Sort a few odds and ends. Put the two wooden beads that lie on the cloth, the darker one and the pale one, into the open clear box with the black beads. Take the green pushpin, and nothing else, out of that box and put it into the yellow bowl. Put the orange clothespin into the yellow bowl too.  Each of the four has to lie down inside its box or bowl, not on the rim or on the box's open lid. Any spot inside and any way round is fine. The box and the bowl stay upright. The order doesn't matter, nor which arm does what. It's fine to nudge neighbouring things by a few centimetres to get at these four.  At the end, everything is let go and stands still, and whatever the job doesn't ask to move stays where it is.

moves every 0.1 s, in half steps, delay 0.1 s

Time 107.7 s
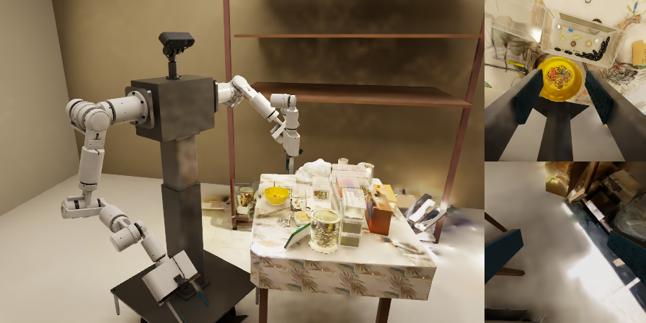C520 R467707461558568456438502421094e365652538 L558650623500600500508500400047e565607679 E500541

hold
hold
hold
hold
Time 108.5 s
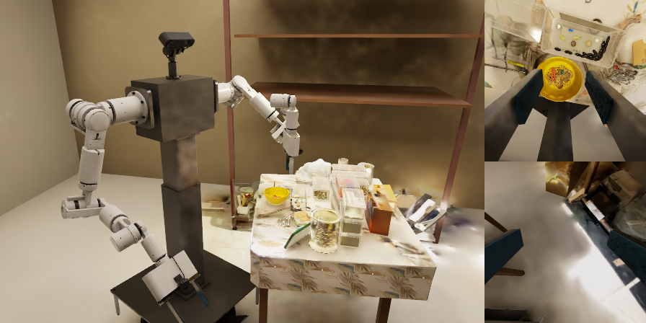C520 R467707461558568456438502421094e365652538 L557650623500600500508500400047e565607679 E500541

hold
hold
hold
hold
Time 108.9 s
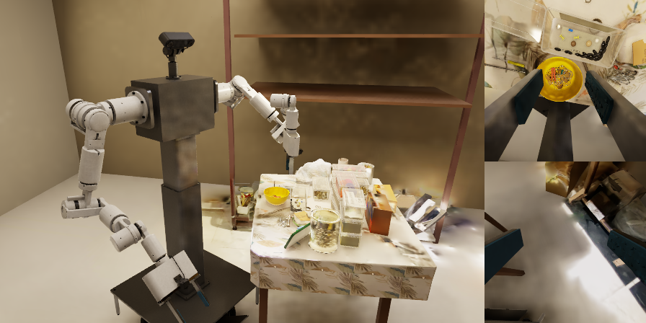C520 R467707461558568456438502421094e365652538 L557650623500600500508500400047e565607679 E500541

done
